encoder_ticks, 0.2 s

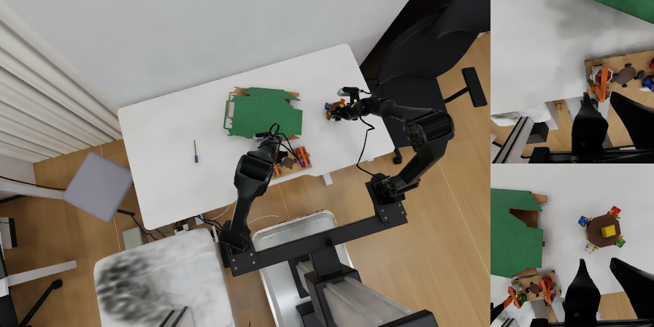R joints 4 107 -49 11 21 9, 346 -270 153, 25 7 -97, -24 -96 -13, 46. L joints -39 124 -65 -3 39 -29, 246 78 102, -15 -1 -99, -14 -99 3, 37. Camera 42 257 1255, 20 -6 -98, -29 -96 0
2092,3269,1490,2169,2290,2156,46,1605,3457,1309,2014,2489,1717,37

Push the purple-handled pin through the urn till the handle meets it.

2073,3268,1474,2112,2268,2112,45,1650,3392,1395,2059,2426,1744,38
